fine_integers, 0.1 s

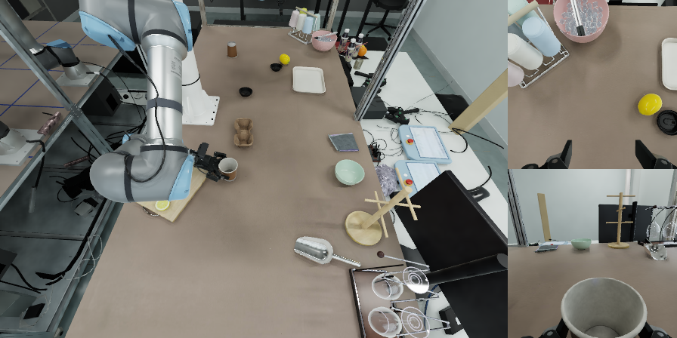R 277 -484 51, 95 -11 -31, -11 -99 0, 88. L 506 774 270, 15 2 -99, 3 -100 -1, 87. Camera 413 -1070 914, -3 57 -82, 100 6 1
27720,-48387,5103,24832,-1456,18102,8760,50598,77398,26978,-31184,-434,-2335,8724

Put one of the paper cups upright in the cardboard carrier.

27689,-48382,5095,24841,-1463,18084,7756,50602,77396,26982,-31183,-433,-2336,8726
